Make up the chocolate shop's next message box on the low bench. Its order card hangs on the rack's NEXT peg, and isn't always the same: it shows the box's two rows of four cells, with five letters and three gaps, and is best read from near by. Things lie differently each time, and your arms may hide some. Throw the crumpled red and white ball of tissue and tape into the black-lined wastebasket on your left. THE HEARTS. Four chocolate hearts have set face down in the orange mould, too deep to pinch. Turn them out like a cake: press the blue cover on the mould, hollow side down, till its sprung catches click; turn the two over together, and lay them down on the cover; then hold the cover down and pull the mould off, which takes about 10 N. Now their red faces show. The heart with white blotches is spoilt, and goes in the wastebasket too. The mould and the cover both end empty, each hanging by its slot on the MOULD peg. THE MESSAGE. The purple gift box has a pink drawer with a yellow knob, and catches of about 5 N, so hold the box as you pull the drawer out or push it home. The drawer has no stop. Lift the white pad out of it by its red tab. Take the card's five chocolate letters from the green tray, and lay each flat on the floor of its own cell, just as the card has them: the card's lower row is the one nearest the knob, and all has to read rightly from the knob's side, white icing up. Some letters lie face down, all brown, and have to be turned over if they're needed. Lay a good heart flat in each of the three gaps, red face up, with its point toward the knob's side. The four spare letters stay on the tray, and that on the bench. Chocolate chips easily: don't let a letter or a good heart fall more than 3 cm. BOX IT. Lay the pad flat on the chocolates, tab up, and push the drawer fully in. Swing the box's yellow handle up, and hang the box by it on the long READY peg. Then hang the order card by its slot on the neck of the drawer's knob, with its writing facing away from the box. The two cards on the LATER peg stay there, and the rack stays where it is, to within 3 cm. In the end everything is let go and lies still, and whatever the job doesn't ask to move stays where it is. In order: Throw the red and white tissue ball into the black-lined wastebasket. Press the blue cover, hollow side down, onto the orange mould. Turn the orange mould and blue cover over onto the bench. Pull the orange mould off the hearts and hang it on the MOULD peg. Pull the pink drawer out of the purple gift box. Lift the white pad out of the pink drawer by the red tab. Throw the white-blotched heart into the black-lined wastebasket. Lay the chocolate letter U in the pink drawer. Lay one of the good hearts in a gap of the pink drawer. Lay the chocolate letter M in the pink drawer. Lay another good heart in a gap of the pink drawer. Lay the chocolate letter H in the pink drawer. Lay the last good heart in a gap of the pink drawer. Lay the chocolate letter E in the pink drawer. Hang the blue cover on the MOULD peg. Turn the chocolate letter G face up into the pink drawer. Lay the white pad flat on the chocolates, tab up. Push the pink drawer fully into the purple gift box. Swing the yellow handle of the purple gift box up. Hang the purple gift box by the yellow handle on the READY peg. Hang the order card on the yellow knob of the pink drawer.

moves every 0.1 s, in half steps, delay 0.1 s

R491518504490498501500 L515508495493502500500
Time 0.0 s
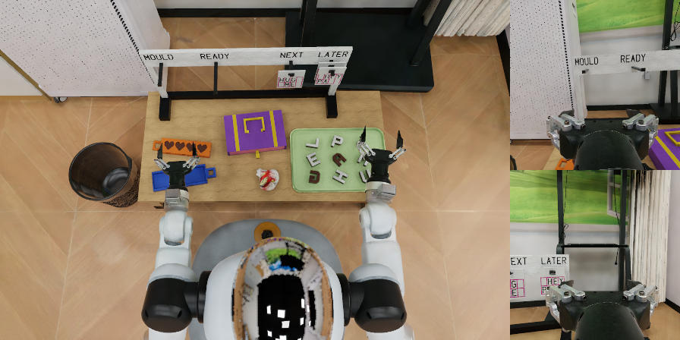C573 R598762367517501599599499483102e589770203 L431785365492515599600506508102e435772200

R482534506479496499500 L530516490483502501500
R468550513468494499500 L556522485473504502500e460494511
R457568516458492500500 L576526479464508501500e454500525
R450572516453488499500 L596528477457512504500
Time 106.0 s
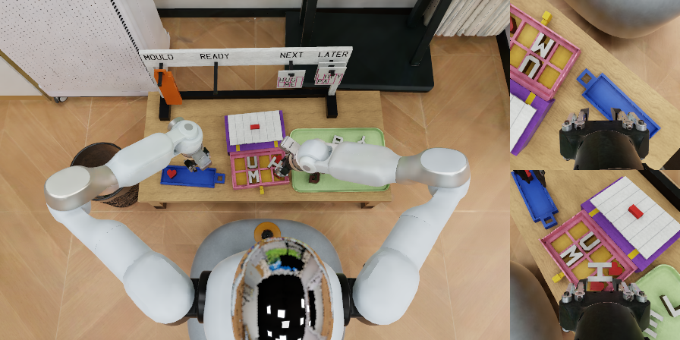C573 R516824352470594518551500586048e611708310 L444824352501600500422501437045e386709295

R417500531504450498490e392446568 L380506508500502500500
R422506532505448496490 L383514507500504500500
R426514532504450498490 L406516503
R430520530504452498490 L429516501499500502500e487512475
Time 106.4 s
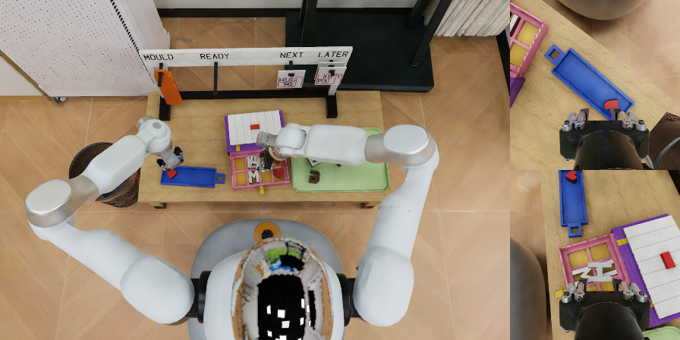C573 R498825355466594505514500599048e591701322 L421825353501600500420501440045e379707286

R448518527506464499490 L467510501e494512487
R460514522503474499490 L487502502
R483510513501488498490
R495502509
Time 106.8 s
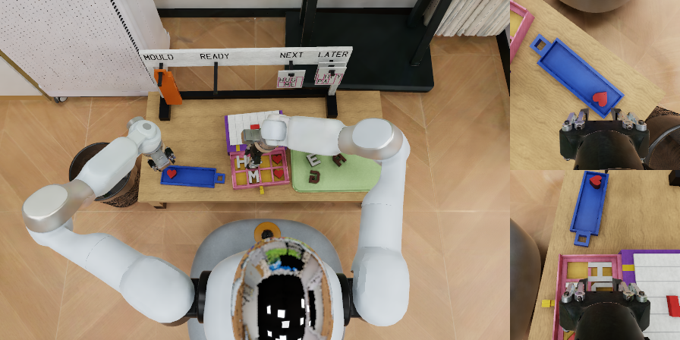C573 R487828358466594498490499599048e576702326 L415827353500600500420500441045e378708283

R502500504
hold
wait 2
R494514501 L505514491
R487528502 L511530486
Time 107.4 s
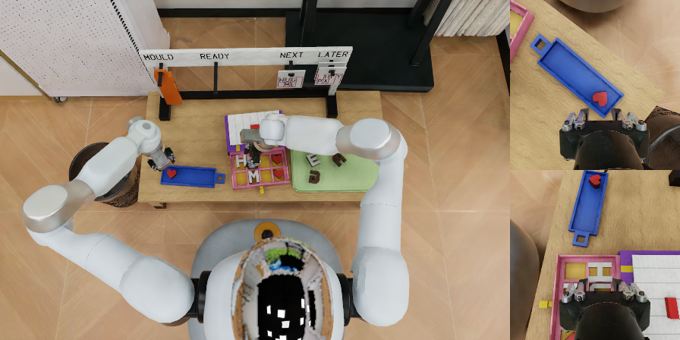C573 R487829359466594498490498599048e574702326 L414827353500600500420500440045e378708283

R489524498 L511524486
R496516500e502526497 L512522488
R498514503e508526495 L510524492502498501500
R496514500 L509526489
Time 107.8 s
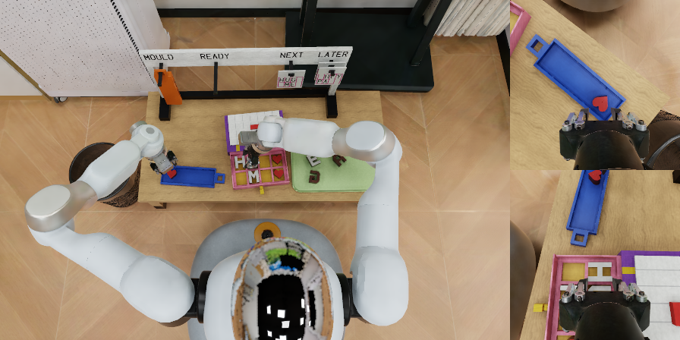C573 R486833359466594499489498599048e573706326 L416832352500600500420500440045e378710283

R497510501 L507522493
R497506501 L506518499
R497506498 L501516498
R497506501 L501516498
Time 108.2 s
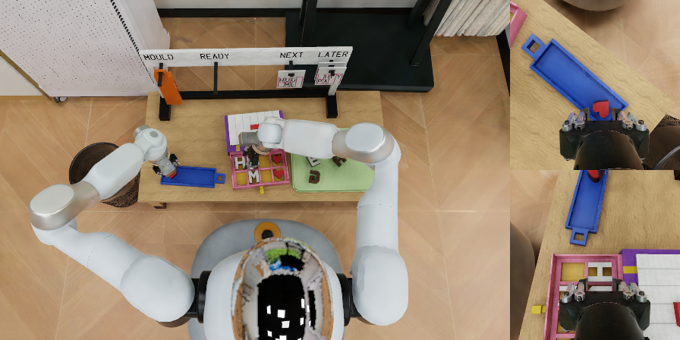C573 R486835359466594498490498599048e573709326 L417836350500600500420500440045e379711284

R497508501e505518496 L501514498500500500496
R497512501e508522495 L500510500
R497508498 L500506500500500500478
L502504501500500500480
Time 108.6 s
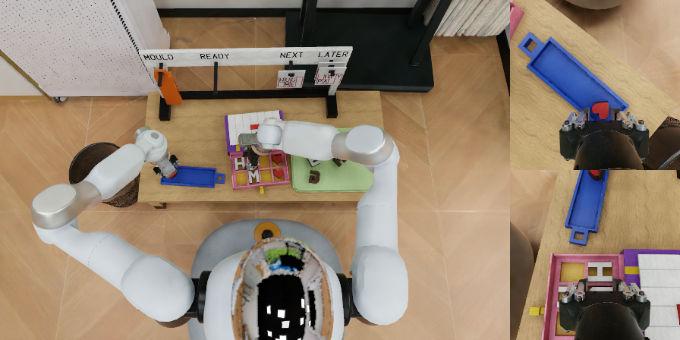C573 R486837359466594498489498599048e573712325 L416838350500600500420500439039e379712285

L503502499500500500487
L503502499500500500490
L503502499500500500490
L503502499500502500490
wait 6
R500500500500502500514 L503484499
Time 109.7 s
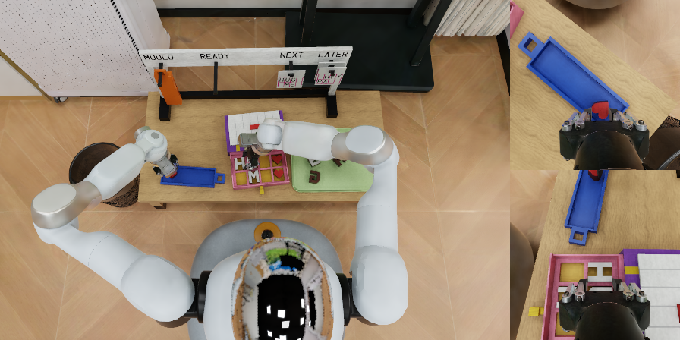C573 R485837359466594498489498599048e574712325 L416838350500600500420500440033e379712285

R500500500500502500508 L503466499
R499500497500500500505 L506440501501498498490
L511426502501494498490
R498478499 L552442504503494499490
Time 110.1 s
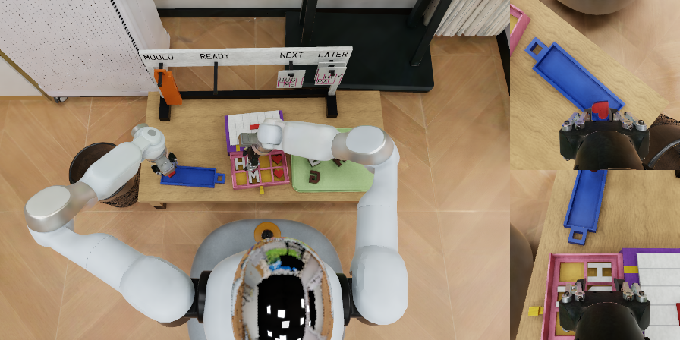C573 R486837359466594499490498599055e574712325 L417830350500600499421499438033e378709283

R498458499 L593464501503494499490
R509434505501494498500e526462500 L626486493501496498490
R521424504502488497500e528450501 L630494495503496499490e534532547
R565448509503488495500 L631498489501496498490e541536549
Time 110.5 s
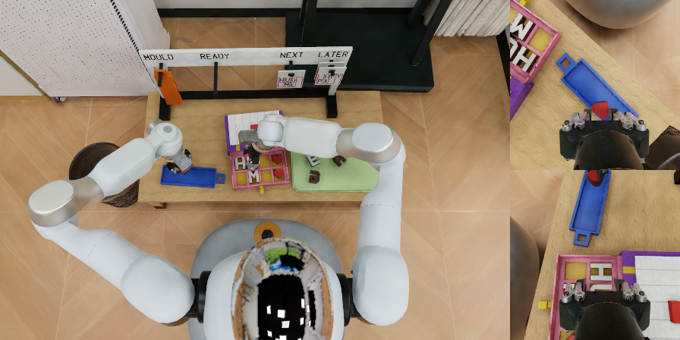C573 R487829359467595497487498599055e578707325 L434823350499600501426500433033e381709288

R606478511502486492500 L632500488499496497490
R632500511501488491500 L630500491501496498490
R629498512502486492500 L629502493501496498490
R627498510501486491504e565484474 L621512490500494500490
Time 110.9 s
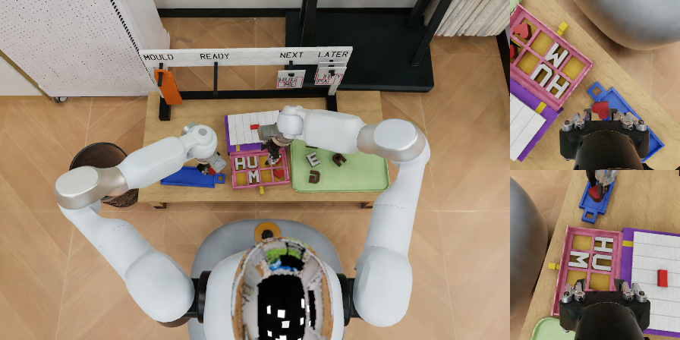C573 R508824361472596495477498597055e588699323 L460824349500600502429501430033e391716299

R627498510501488491500e564490472 L616520491500494500490
R622498512501488494505 L589524494
R626500509502486492500 L563522497500498500490
R622508512502488492500 L528514501
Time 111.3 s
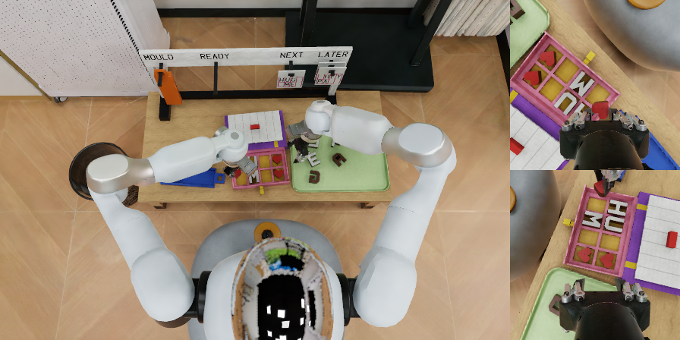C573 R534824362478597493466499594060e600696318 L481827347500600502431501427033e404722309

R618514511501488491500 L510504499
R594516511501492491500e530510481
R571514511501494494500e527514484 Le501484506
R530510504 Le501484506
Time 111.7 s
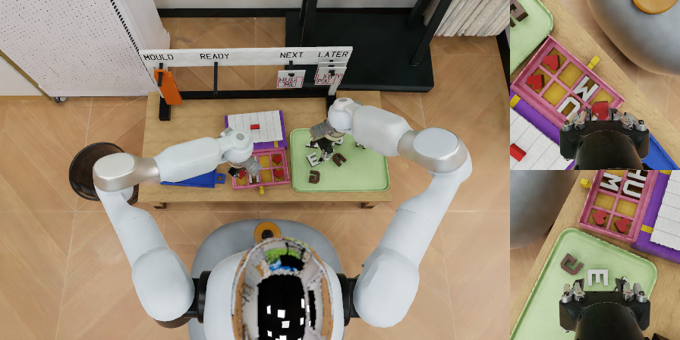C573 R555827364484598492458500591061e607695314 L484828346500600502432501427033e407723310

R511504502 L498500503
hold
hold
hold
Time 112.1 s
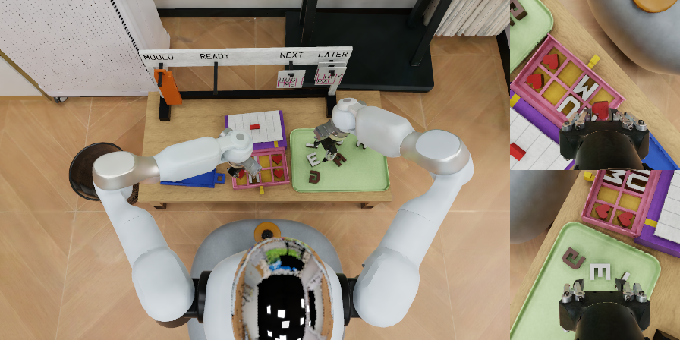C573 R558828364484598492457500590061e608696313 L483828347499600502432501427033e407722311

hold
hold
hold
hold
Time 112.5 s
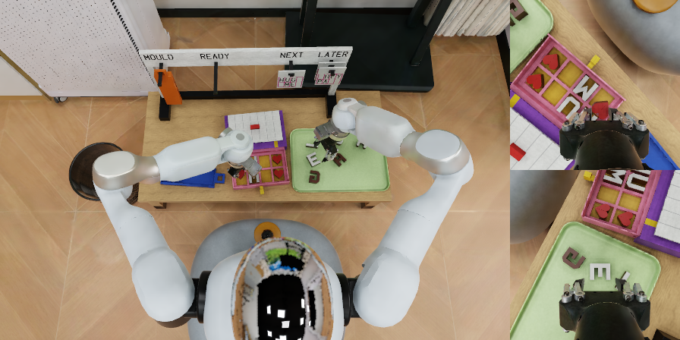C573 R558828364485598492457500590061e608696313 L483829347500600502432501427033e407722311

R492514498 L504514498500496500490
R484530495 L508528495500492500490
R488524493 L504524493
R493522496 L499518494
R493522500 L497516501
